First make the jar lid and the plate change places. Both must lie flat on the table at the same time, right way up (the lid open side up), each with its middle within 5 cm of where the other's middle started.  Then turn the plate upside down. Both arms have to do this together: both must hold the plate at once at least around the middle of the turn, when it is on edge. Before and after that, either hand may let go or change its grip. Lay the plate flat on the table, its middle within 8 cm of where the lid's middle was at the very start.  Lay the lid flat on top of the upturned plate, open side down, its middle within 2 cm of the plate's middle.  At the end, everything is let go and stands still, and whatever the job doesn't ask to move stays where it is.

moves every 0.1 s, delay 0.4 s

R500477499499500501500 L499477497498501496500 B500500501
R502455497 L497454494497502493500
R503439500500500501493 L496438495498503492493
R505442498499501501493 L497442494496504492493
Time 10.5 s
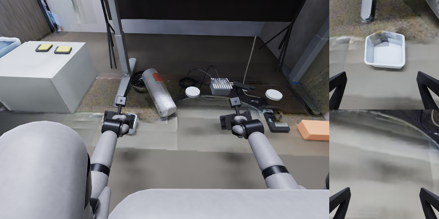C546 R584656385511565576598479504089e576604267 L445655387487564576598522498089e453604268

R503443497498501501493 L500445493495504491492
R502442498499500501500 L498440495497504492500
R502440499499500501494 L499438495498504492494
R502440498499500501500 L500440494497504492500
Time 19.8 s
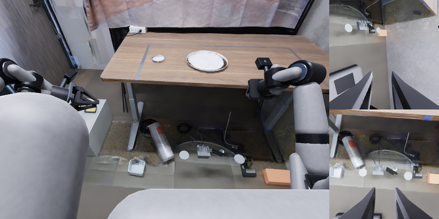C546 R589603374499580561600501500025e589590276 L442599356577557528562423487024e415546267

B518493505
B518493504
B518494504
B518494504
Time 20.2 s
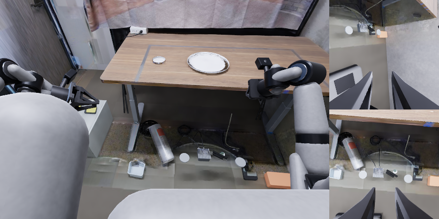C546 R588605375500580561600501500025e587592276 L441602358577557528562423487024e414548269

B518494504
B518494505
B518493505
B518493505
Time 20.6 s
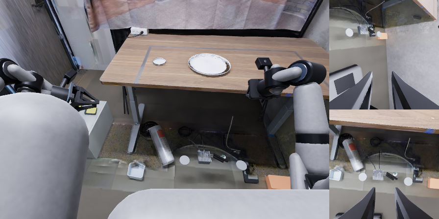C546 R584606376499580561600501500025e583593278 L437603359577557528562423487024e410549270

B518493504
B518494504
B518494504
B518494504
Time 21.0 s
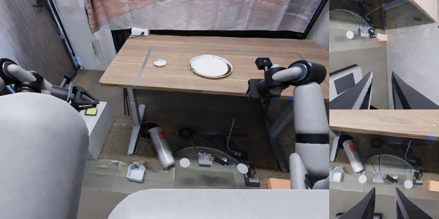C545 R584602381499580561600501501025e584589282 L438599362577557529562423487024e411545273

B518493505
B518493505
B518493505
B518494504
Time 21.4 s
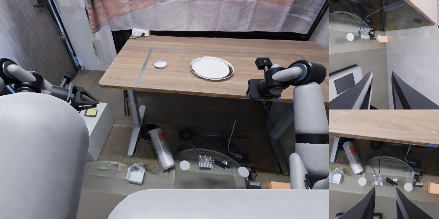C547 R586609373500580561600501499025e585596275 L439606357577557528562423486024e411552268

B518494504
B518494504
B518494504
B518493505
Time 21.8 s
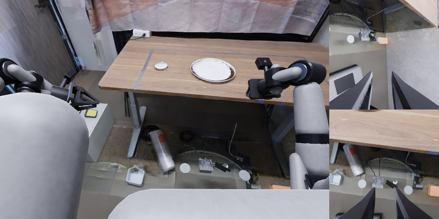C546 R590603375500580561600501499025e589590277 L443599358577557528562423487024e415546270

B518493505
B518493505
B518494505
B518494504
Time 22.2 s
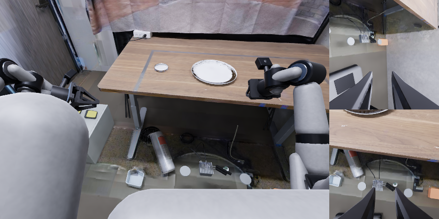C546 R583607379500580561600501499025e583594281 L437603363577557528562423486024e409550274

B518494504
B518493504
B518493504
B518493505
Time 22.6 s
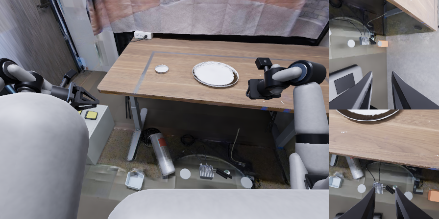C546 R587608373499580561600501500025e587595275 L441604356577557528562423487024e413551267

B518494505
B518494504
B518494504
B518493504
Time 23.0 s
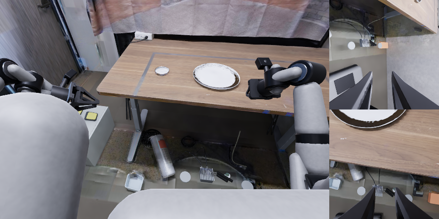C547 R586609373500580561600501500025e585596274 L439605356577557528562423487024e411552267

B518493504
B518493505
B518494505
B518494505
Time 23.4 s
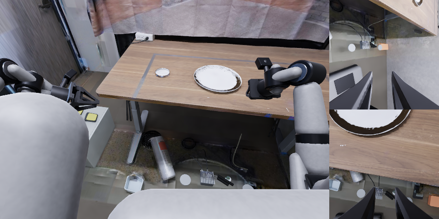C545 R583607377499580561600501501025e583594279 L436603358577557529562423487024e410550269

B518494505
B518493504
B518493504
B518493504
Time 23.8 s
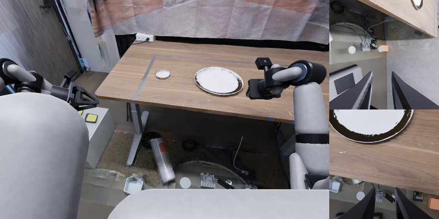C546 R583608372499580561600501500025e583595274 L437605354577557528562423487024e409551266

B518494504
B518494504
B518494505
B518493505
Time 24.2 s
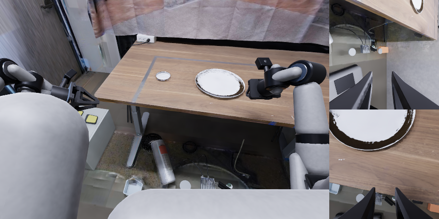C546 R588609377500580561600501499025e587596279 L441606361577557528562423486024e413552272

B518493505
B518493504
B518493504
B518494504
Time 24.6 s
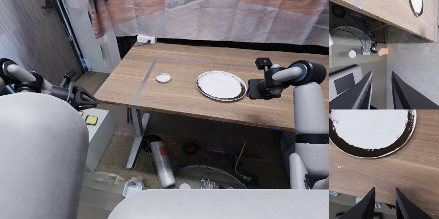C546 R585609373500580561600501500025e585595275 L439605356577557528562423487024e411552268

B518494504
B518494505
B518493505
B518493505
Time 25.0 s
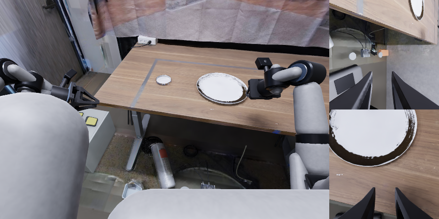C546 R586607376499580561600501501025e587594278 L440604358577557529562423487024e413550269

B518493504
B518494504
B518494504
B518494504
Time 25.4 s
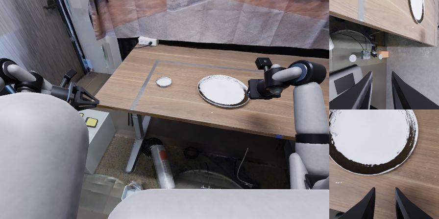C546 R581604376499580561600501500025e581591278 L435601359577557528562423487024e407547270

B518493505
B518493505
B518493505
B518493504
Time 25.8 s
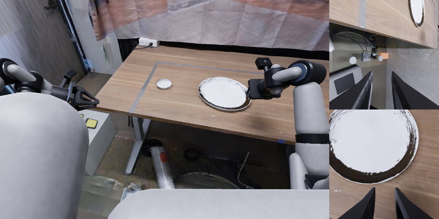C546 R583604377499580561600501500025e583591279 L436601359577557529562423487024e410547270

B518494504
B518494504
B518494504
B518493505
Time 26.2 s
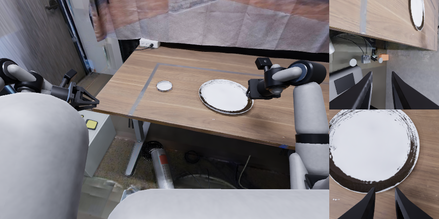C546 R583606376499580561600501501025e584593277 L437603357577557529562423487024e410549268

B518493505
B518493505
B518493504
B518494504
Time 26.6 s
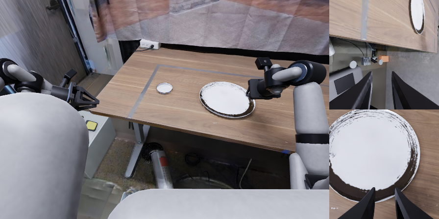C546 R585607376499580561600501500025e585594278 L438603358577557528562423487024e411550269

B518494504
B518494505
B518493505
B518493505
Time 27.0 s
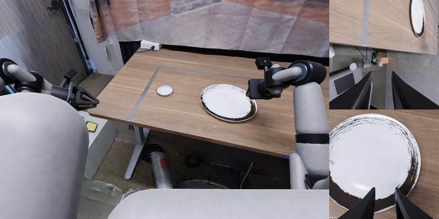C545 R588605380499580561600501501025e589592281 L442602361577557529563423488024e416548271

B518493504
B518493504
B518494504
B518494504
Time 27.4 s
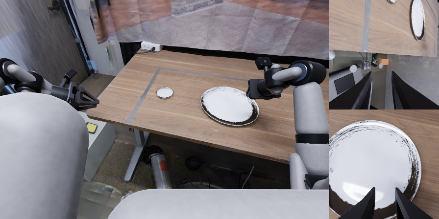C546 R584607377499580561600501500025e585594279 L438604359577557529562423487024e411551270

B518494505
B518493505
B518493505
B518493505
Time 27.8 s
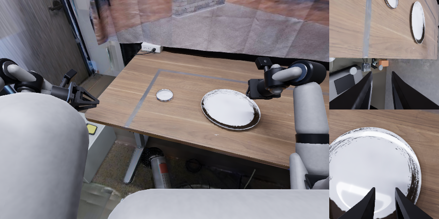C546 R585607375499580561600501500025e586594277 L439603357577557529562423487024e412550268

B518493504
B518494504
B518494504
B518494504
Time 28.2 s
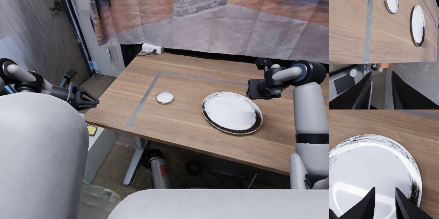C546 R586606376499580561600501501025e586593278 L439603358577557529562423487024e412549269

B518493505
B518493505
B518493504
B518493504
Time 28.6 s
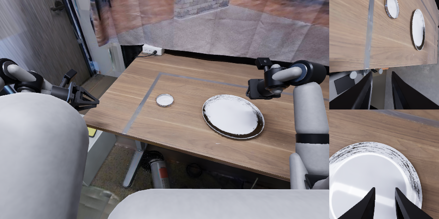C546 R585608375500580561600501499025e584595277 L438604358577557528562423487024e411551269

B517493504
B517493504
B517494505
B518494505
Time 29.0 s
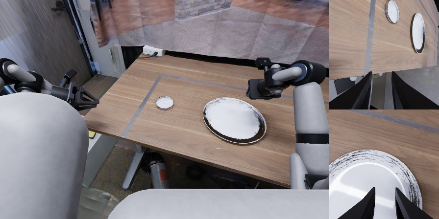C546 R583608373499580561600501500025e583595274 L437605355577557528562423487024e409551266

B518494505
B518493504
B518493504
B518493504
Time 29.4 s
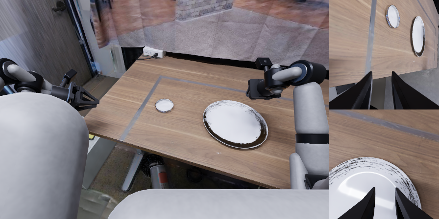C546 R585608374500580561600501499025e585595276 L439604358577557528562423487024e411551269

B518493505
B518494505
B518494504
B518494504
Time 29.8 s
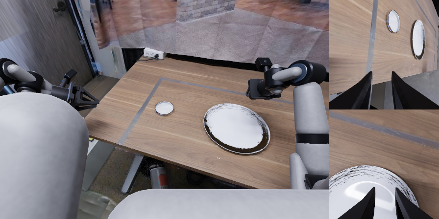C546 R587604376500580561600501498025e586591278 L441601361577557527562423486024e412547273

B518493504
B518493505
B518493505
B513495503
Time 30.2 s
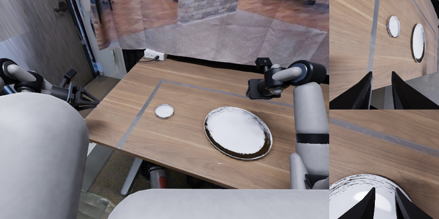C546 R586607376499580561600501500025e586594278 L439603359577557528562423487024e412550270

B508497502
hold
hold
hold
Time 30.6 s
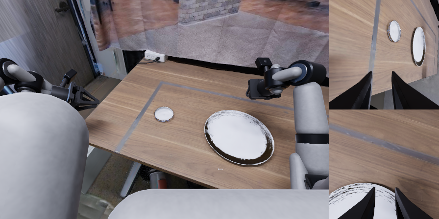C546 R585604374499580561600501500025e585591275 L438600356577557529562423487024e411547267

hold
hold
R488501501499492500500
R475503501499484500500
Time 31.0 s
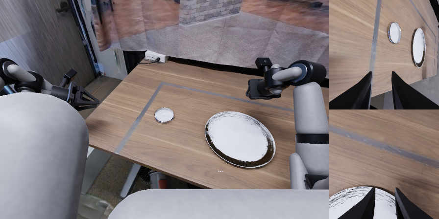C546 R586607373499580561600501500025e587593275 L439604356577557528562423487024e412551267

R470504502499481500500
R473503503499482500500
R472502503499481500500
R473503502499482500500e522473504
R475503503499482499500e518471507
R474504504499482499500
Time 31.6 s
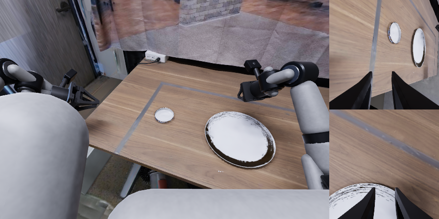C546 R574610373486581557597500523025e595588274 L439604356577557528562423487024e412551267

R473503504499482499500
R471503505500483499500
R483500504500490499500
R483501504500492499500
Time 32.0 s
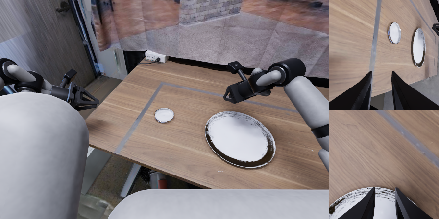C546 R561613373470582549587502549025e602578276 L439604356577557528562423487024e412551267

R474504505499490498500
R465506502498488499500
R464503504499488499500
R467503506500489499500
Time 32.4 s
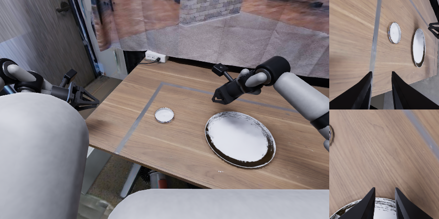C546 R552614375464583543577500564025e603570281 L439604356577557528562423487024e412551267

R464505505499488499500
R476502504499492500500
R476501504500493499500
R471504505500491498500
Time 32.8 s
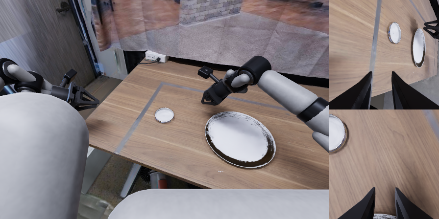C546 R539618375460585534565500576025e598567287 L439604356577557528562423487024e412551267

R463507501498488499500
R472501502499491500500
R481499504500494499500
R484502503499495499500
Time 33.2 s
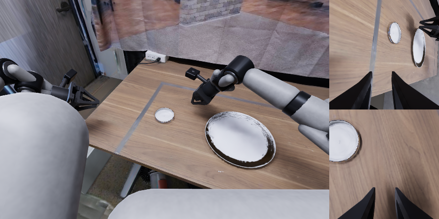C546 R528622376459587528556499583025e592565293 L439604356577557528562423487024e412551267

R482504501499494500500
R483502501499494500500
R489501502499496499500
R491500501500497500500
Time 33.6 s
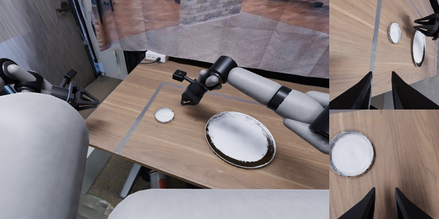C546 R519623377457588523547500588025e586563297 L439604356577557528562423487024e412551267

R491500501500497500500
R492502500499497499500
R492501500499497500500
R491500501500497500500
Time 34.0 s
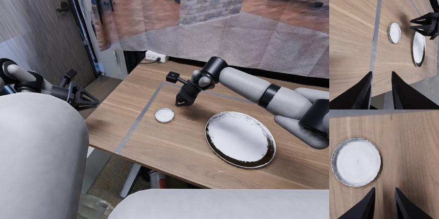C546 R514624377456588520542500591025e582562299 L439604356577557528562423487024e412551267

R495500501
R497500500
hold
hold
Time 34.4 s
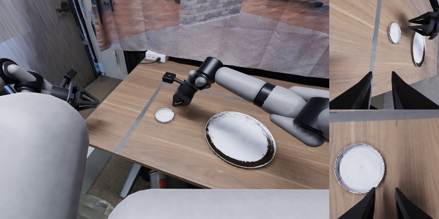C546 R511625377456588518539500592025e580562300 L439604356577557528562423487024e412551267

hold
R493509502
R486519504
R483522502
R483522500
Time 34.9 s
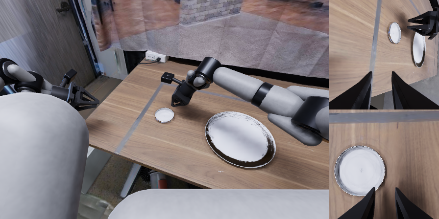C546 R510625377456588518538501592025e578562301 L439604356577557528562423487024e412551267

R489517501
R492512501
R496507501
R499504500
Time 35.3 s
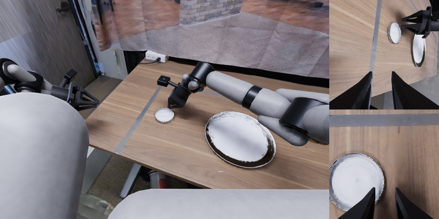C546 R505632379457588517538500593025e573564302 L439604356577557528562423487024e412551267

R500502500500500501492
R501501500500500500492 Le500494500
R502501500500500500487 Le500494500
R502501500500501500489 L500497501
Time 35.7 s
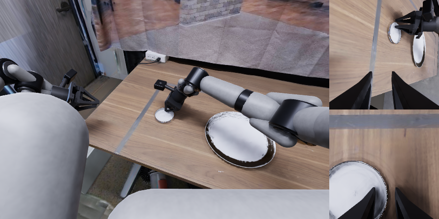C546 R503635379456588517537501593025e570566302 L439604356577557528562423487024e412550267

R501501501500501500492 L499494503
L500497501
hold
hold
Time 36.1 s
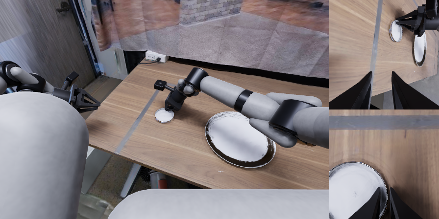C546 R503635379456588517537501593004e570566302 L440605356577558527562423487024e412550267

R504493500
R507484500
R511479499 L514503497499501500500
R513476499 L529505495497502499500
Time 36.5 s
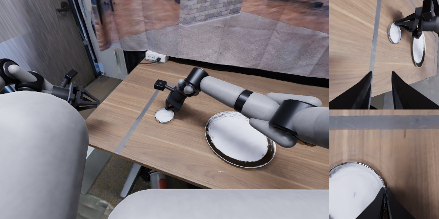C546 R503635379456588517537501593003e570565302 L440604356577557528562423487024e412550267

R514477498 L536510492496503500500
R510484498 L524511493497502500500
R515487495 L524511493497502500500
R521487490 L529510494496501501500
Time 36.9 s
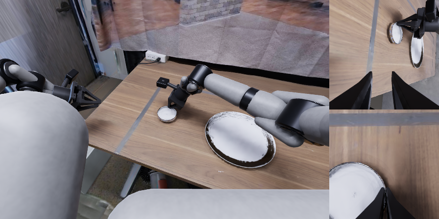C546 R507630379456588518538500593003e574564302 L444603356578556527561422487024e412550267

R529486489 L538511492496502500500
R521491493 L525507495
R521492492 L523506496498502501500
R523489488 L529508494496502501500
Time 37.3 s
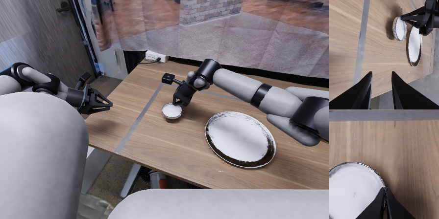C546 R513625378456588518537499593003e581562300 L455607353579557523560421490024e413552268

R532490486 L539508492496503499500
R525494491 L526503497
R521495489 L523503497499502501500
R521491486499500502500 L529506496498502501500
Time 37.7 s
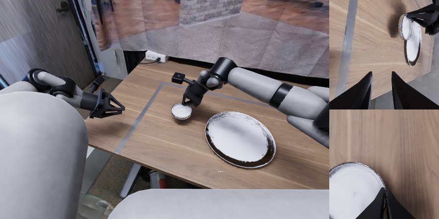C546 R523622374457588518537499593003e590559296 L466610351580557518559420492024e414555269

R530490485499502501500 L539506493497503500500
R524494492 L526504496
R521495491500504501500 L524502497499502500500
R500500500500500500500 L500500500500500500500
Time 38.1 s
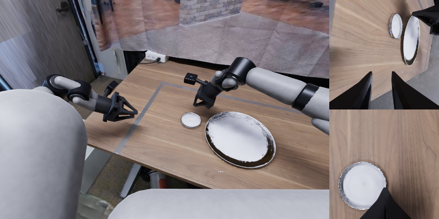C546 R534621370457588518538500592000e598556291 L478612349581556515558419493024e416558271

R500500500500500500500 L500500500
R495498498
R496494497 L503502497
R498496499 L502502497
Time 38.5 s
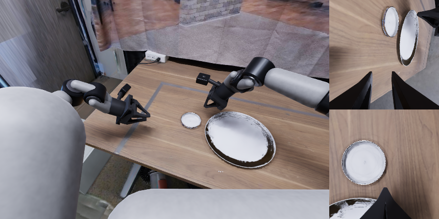C546 R544620368459589520543500590000e604554286 L487614348582555512556417494024e418560273

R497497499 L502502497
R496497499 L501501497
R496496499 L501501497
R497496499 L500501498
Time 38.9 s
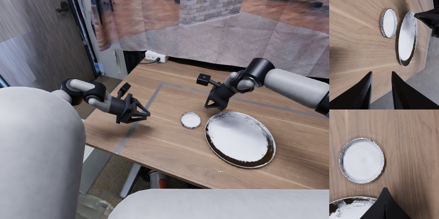C546 R543620368459589520543500590000e604554286 L486613349582555513556417494024e418560273

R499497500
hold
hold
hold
